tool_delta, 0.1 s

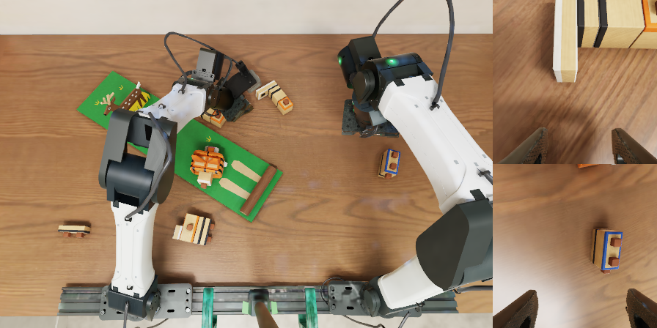R 275 607 293, 38 92 14, 92 -35 -21, 59. L -1 756 440, 57 76 31, 54 -6 -84, 43. Camera 784, 0 95 33, 100 0 0

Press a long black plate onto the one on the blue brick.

R505533552520468497501 L477478409514495494540
